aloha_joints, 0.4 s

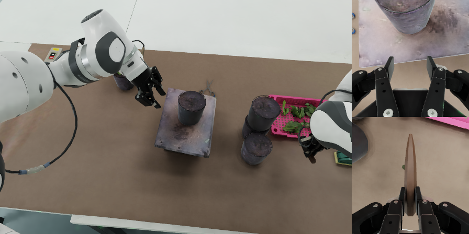R joints 7 -25 -4 -148 -2 119 -7, 372 -384 127, -9 0 -100, 21 -98 -1, 17. L joints -23 3 -2 -117 -34 121 98, 512 115 166, -9 -47 -88, -98 19 0, 55. Camera -10 5 864, 54 6 -84, 9 -100 -1
[-0.393, 0.056, -0.036, -2.039, -0.593, 2.115, 1.712, 0.63, 0.121, -0.430, -0.070, -2.585, -0.027, 2.075, -0.124, 0.19]

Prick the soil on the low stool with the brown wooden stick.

[-0.387, 0.054, -0.037, -2.037, -0.617, 2.109, 1.727, 0.64, 0.099, -0.500, -0.134, -2.819, -0.070, 2.387, -0.273, 0.00]
